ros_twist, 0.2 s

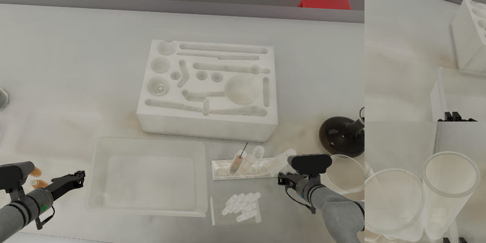R 389 -278 28, 47 7 -88, 15 -99 0, 17. L 295 343 156, 61 -14 -78, 7 -97 22, 5. Camera 149 17 860, 44 7 -90, 11 -99 -2

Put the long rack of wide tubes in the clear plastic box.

right_twist: {linear: {x: 0.025, y: 0.001, z: -0.025}, angular: {x: 0.00, y: 0.00, z: 0.00}}
right_gripper: {position: 0.017}
left_twist: {linear: {x: 0.000, y: 0.000, z: 0.000}, angular: {x: 0.00, y: 0.00, z: 0.00}}
left_gripper: {position: 0.005}
